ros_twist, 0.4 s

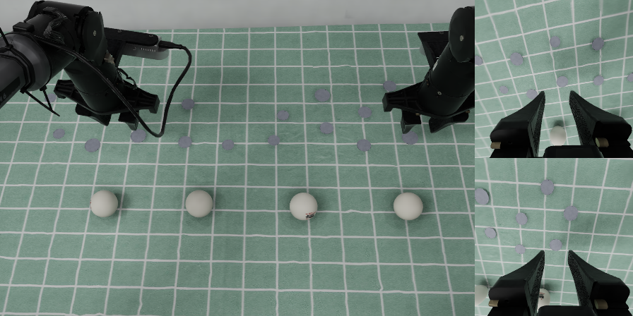R 404 -261 50, 8 2 -100, 4 -100 -1, 38. L 413 193 64, 10 0 -99, -19 -98 -2, 38. Camera 10 -13 689, 47 4 -88, 0 -100 -4

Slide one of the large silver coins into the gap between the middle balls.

right_twist: {linear: {x: 0.004, y: 0.002, z: -0.009}, angular: {x: -0.01, y: 0.02, z: 0.01}}
right_gripper: {position: 0.038}
left_twist: {linear: {x: 0.010, y: -0.014, z: -0.047}, angular: {x: 0.02, y: 0.09, z: -0.02}}
left_gripper: {position: 0.037}
